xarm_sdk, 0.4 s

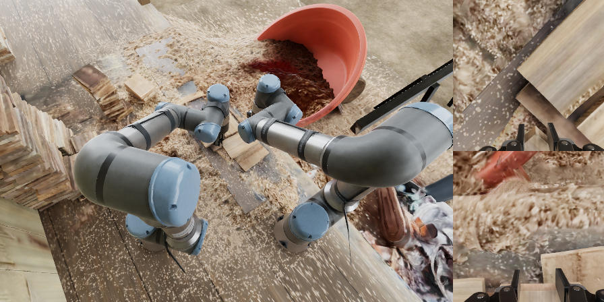R 422 -130 62, -1 3 -100, -84 -54 0, 41. L 370 27 64, -1 -3 -100, 98 -21 0, 28. Camera -181 16 984, 48 -2 -88, 1 -100 2
right.set_servo_cartesian([421.6, -130.1, 61.7, -179.8, 1.9, -57.4])
right.set_gripper_position(400)
left.set_servo_cartesian([369.6, 26.6, 63.9, -179.8, 1.8, 77.7])
left.set_gripper_position(274)

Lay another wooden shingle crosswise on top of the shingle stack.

right.set_servo_cartesian([444.5, -99.4, 61.4, -179.6, 2.1, -57.3])
left.set_servo_cartesian([395.1, 53.8, 64.9, -180.2, 2.0, 77.8])
left.set_gripper_position(0)
